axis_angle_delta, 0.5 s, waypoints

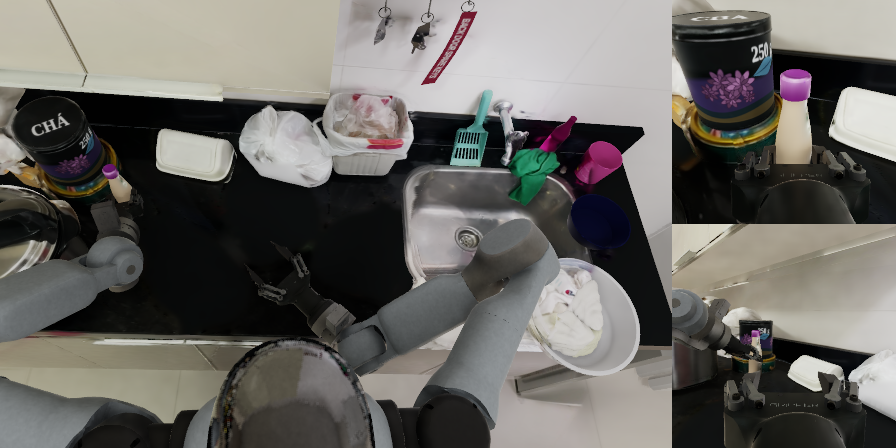R 376 58 374, 72 69 -1, 69 -72 1, 74. L 583 395 293, 83 22 -51, 26 -97 0, 43. Camera -7 3 1296, 44 -11 -89, -6 -99 10

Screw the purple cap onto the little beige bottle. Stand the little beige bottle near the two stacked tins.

right gripper: 7.5
left position: 0.5 0.2 -0.8; rotation: -0.26 -0.79 0.55 0.7; gripper: 0.0
